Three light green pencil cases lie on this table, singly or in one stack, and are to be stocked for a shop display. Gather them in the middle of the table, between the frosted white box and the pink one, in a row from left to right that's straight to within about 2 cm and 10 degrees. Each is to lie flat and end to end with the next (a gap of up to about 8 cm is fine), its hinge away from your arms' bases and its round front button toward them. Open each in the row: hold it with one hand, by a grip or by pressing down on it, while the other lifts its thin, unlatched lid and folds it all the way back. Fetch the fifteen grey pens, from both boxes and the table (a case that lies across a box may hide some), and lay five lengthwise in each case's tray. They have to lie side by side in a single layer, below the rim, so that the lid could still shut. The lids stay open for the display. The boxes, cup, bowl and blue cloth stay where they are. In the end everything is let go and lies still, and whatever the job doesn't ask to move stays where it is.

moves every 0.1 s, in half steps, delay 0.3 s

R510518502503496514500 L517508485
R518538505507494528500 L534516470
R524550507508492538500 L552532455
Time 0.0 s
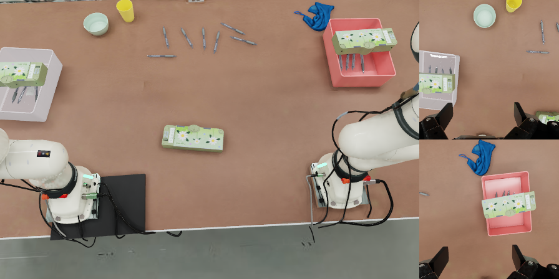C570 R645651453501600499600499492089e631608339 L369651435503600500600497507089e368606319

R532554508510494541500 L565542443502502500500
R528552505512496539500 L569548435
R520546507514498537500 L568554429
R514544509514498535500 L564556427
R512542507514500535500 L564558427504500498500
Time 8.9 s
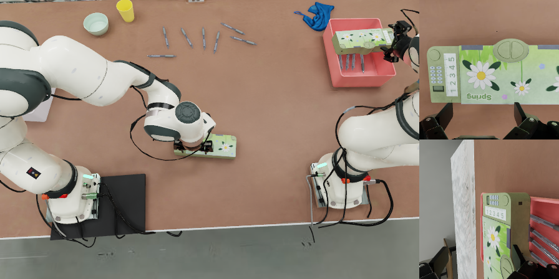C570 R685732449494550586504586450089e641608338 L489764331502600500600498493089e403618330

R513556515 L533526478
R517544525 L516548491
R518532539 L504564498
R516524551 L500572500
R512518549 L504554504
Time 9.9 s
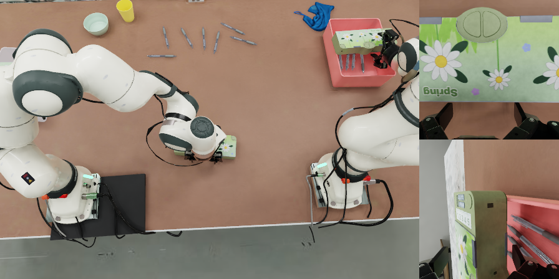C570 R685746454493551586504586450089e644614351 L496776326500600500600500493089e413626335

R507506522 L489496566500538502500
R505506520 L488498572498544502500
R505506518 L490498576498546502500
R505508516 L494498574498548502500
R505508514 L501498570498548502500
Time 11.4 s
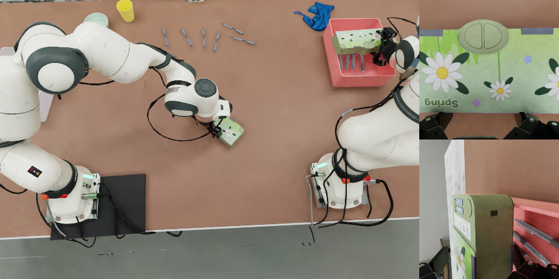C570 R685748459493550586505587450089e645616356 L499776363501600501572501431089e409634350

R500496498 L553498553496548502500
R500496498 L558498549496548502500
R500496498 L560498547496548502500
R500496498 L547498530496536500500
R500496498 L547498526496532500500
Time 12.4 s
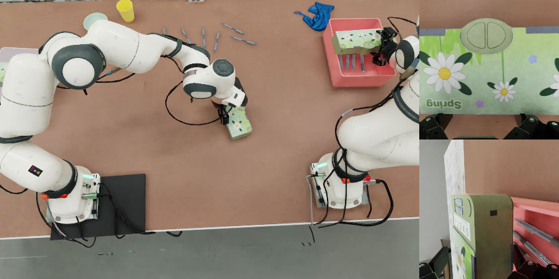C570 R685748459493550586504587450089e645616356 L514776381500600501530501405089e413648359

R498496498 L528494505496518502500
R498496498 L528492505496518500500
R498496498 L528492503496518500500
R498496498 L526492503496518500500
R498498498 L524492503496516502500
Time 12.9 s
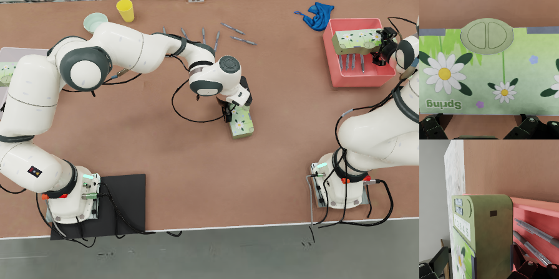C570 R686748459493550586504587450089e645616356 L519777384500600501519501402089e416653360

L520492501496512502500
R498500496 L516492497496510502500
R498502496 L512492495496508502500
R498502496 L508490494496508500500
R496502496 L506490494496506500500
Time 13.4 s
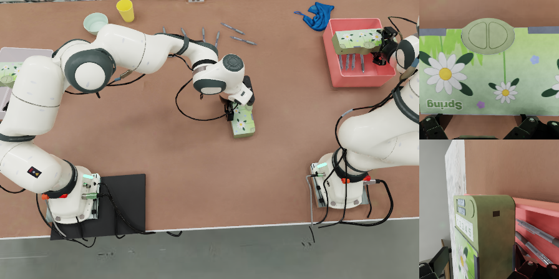C570 R686747459493550586504587450089e645616355 L521777386500600501514501401089e418655360

R496500498 L506490494496506500500
R498500498 L504490494
L502494496
hold
hold
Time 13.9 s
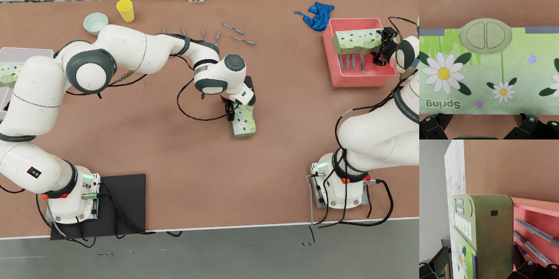C570 R686748458493550586504587450089e645616355 L522776386500600501512501401089e418656360

hold
hold
hold
hold
hold
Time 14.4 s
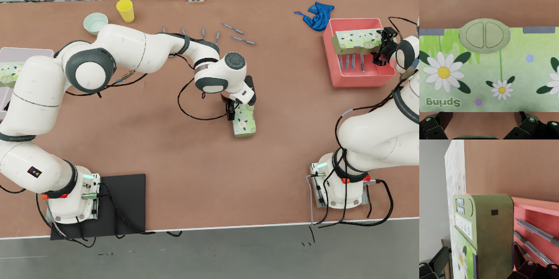C570 R685747458493550586504587450089e645616355 L523776385500600500511500401089e418656360

hold
R500496500 L490492498
R500492500 L482484497
R500482500 L476454495
R498476500 L470426495
R498480498 L466430494
R498474496498500500460 L490434496504500500500
R498466498498500500460 L516448495506500496500
R498464498498500500460 L548464492506500490500
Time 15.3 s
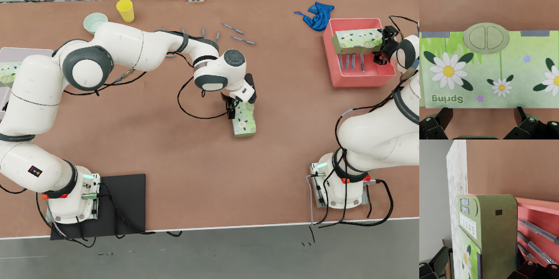C570 R686745459493549587504587451089e645615354 L523770386502600499511499401089e416655361

R498464500498500502460 L573474492507498486500
R498470498498500502460 L586480498509498484500
R500476498498500500460 L598488505509496482500
R500478500498500500460 L602496511509494480500
R502480502500500500460 L599502513509494480500
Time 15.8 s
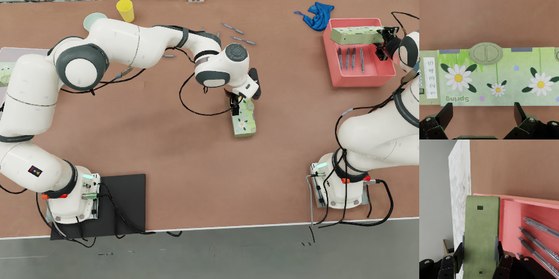C570 R685741459493549587504587451048e644613351 L529763385506600502509502400089e416652359

R502482502 L573506514507494486500
R502482502 L563510515509494488500
R502482502 L559510517509494488500
R502482502 L557510517509494488500
R502482502 L553508515508494490500
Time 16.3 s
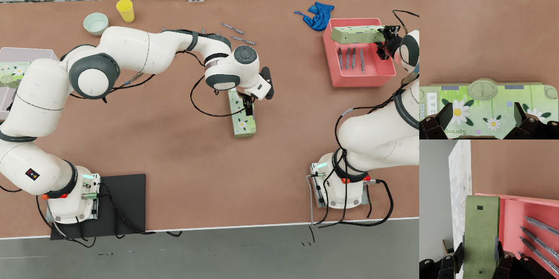C570 R685739458494550587505587450048e643612349 L543761385515599505509503400089e422657356

R502482502 L547508512508494490500
R502482504 L543506512508494492500
R502482504 L539504514508494492500
R502482504 L537504514508496492500
R502484504 L535504514508496492500
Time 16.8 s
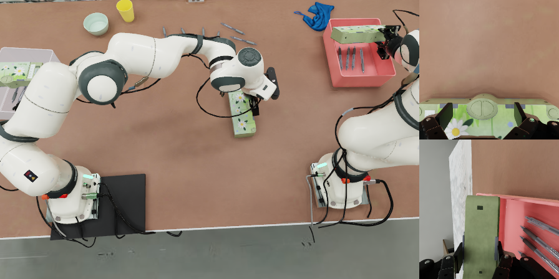C570 R685738458494550587505587451048e643612348 L551762386520598506510504401089e426662354

R502484502 L535504512508496492500
R502484502 L529504511508496494500
R502486502 L524502509508496496500
R502486504 L520500509508496496500
R502490504 L516498509508496496500
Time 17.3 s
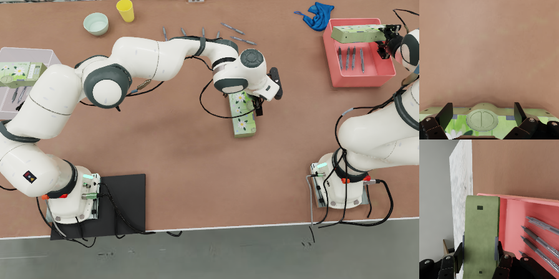C570 R685738458494550587505587450048e643612347 L554763386522597507511505401089e428665353

R500496502 L513498511508496496500
L511498511506496496500
L512498507506496496500
R500504500 L508498504
R502504500 L504500502
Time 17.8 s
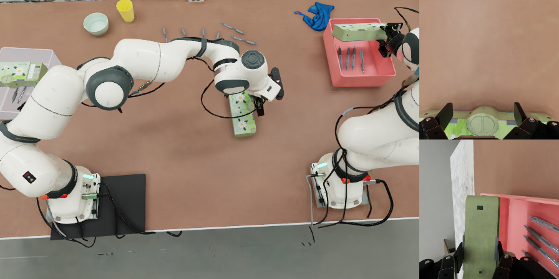C570 R685735458494549587504587451048e642611346 L556763387523597509512506401089e429666353

R502504500
R500504500
hold
hold
hold
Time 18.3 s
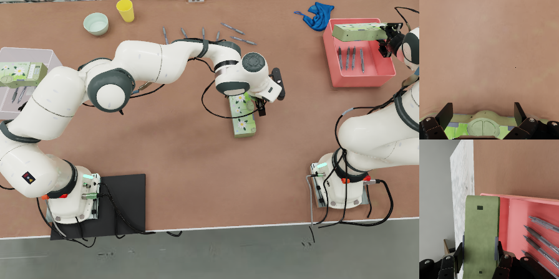C570 R685735458494550587504587451048e642611346 L557763388524597511513508401089e430666352

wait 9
L500498496
L500498496
R500480502 L500524496
R498458502 L500550496
R492446500498486500490 L500570496
R490434500500470500490 L500586496
R490432500502460500490 L494572496498500504500
R492436500506454500490 L490550498498500508500
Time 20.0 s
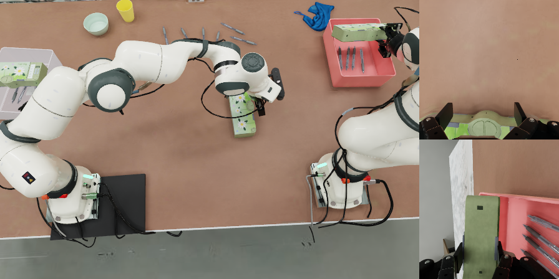C570 R685735458492551586505586450048e642611346 L557765388524597511513508401089e430667352

R492450498506452500490 L482524497497504512500
R490460498504450500490 L474508499497508516500
R488470499502450500490 L460502492495518522500
R486480503498450500490 L449498483493528528500
R486490507496448498490 L435496477491536530500
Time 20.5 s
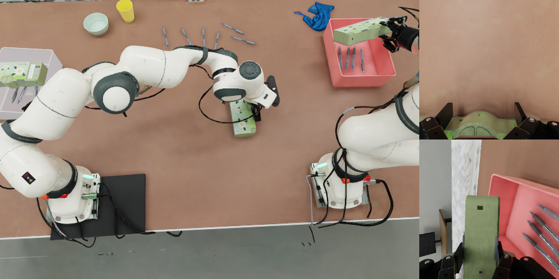C570 R680727456466551579521586453048e644610343 L553776387520598509512507401089e431671353

R486498509494448496490 L427496472487542529500
R486502509492448494490 L419494474487544525500
R486504509492448494490 L413496474487546521500
R484502507492448492490 L405496473489548515500
R484502505492448492490 L399496475491550512500
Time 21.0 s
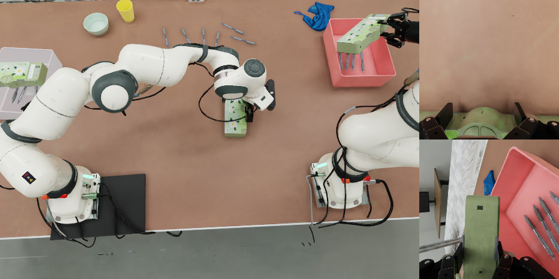C570 R675724454445554563536584460048e646612346 L545776385507600506494506400089e430670354

R482500505493448490490 L395494479494550508500
R478500507493448490490 L395492485496552506500
R472502509495448488490 L396492493498552504500
R468502508497446488490 L398492499498552504500
R466504506499444488490 L402494505500552502500
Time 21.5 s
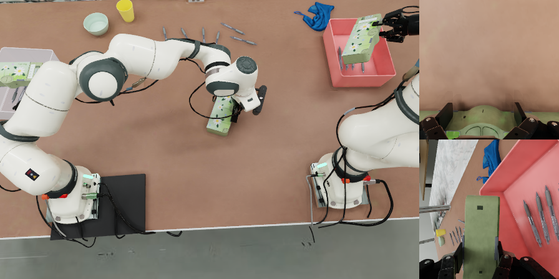C570 R670724452431561539553579470048e649616353 L532777384501600501467501406089e423663358

R466502504501442488490 L403494509500552502500
R466504502503442488490 L407494515500552502500
R466504502503442488490 L409494518500552502500
R464504500505442488490 L415492524500552500500
R462502500504442490490 L417492528500552500500
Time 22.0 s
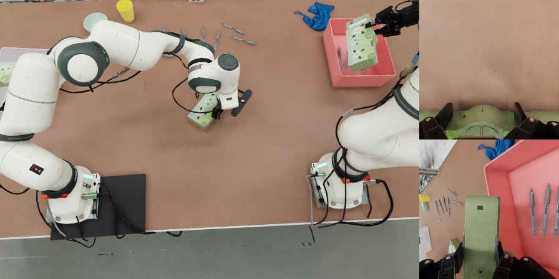C570 R663724450429569512568572486048e648619359 L516776386500600500440500420089e412655364

R460502498504442492490 L420492534500550500500
R458502498504440494490 L424492538500550502500
R458502498504440496490 L428492543500550502500
R456502498504440498490 L434492545500552500500
R456502498504440502490 L442492543500548500500
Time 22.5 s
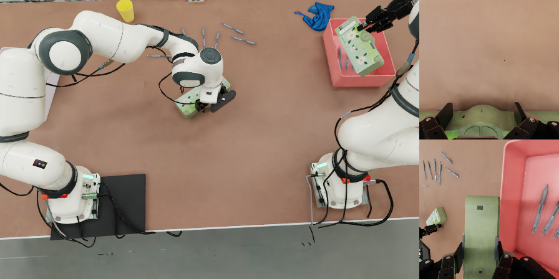C570 R655724448436576486574565513048e645622364 L501776393500600500417500444089e401650368

R456502496504440504490 L450494542500544500500
R456504496504438504490 L458494536500538500500
R456504496502438504490 L466494532500534500500
R454502496502438506490 L473494527500530500500
R452502496502438506490 L477496523500526500500
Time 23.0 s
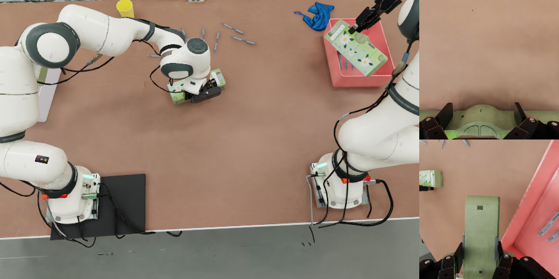C570 R647724446445577468568564536048e642624368 L492776402500600499406500467089e393649371

R452502496502440506490 L481498517500522500500
R452502494500440506490 L485498515500518500500
R450500492500440506490 L490498509498514500500
R450500492500438506490 L492498506498512500500
R454500494500442508490 L494500502498510500500
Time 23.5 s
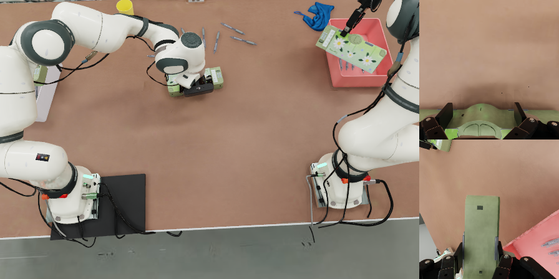C570 R636724443462578449549563560048e637627372 L488776408500600501402500482089e390649372

R458500494498448508490 L496500500498508502500
R466500496498456508490 L496500500498506502500
R482502499498468506490
R486502501498474506490
R490500500498476508490
